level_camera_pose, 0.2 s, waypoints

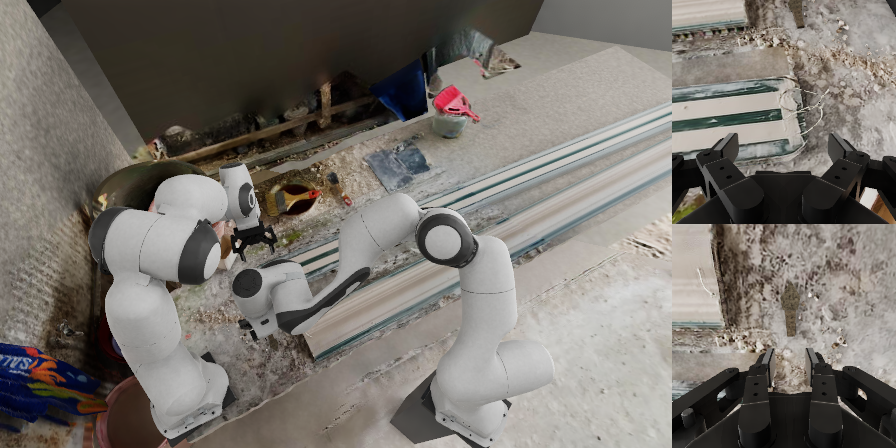R -214 1111 366, -5 100 6, -87 -1 -49, 30. L -256 1107 589, 13 90 -42, -95 0 -31, 85. Camera 1215, 0 84 54, 100 0 0
R447778341495600506413499451030 L436777397513590458405500469085

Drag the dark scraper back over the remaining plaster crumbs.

R449776342496600507413500451030
